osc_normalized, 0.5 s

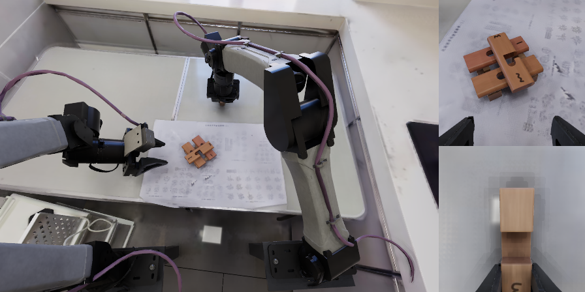R 497 -41 19, 23 -3 -97, -8 -100 1, 17. L 263 137 90, 17 -82 -54, -98 -21 1, 50. Camera 57 1 552, 44 -4 -90, -4 -100 3

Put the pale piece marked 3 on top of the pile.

[-0.127, 0.032, 0.296, -0.003, 0.003, 0.159, 0.93, 0.000, 0.000, 0.000, 0.000, 0.000, 0.000, -0.12]
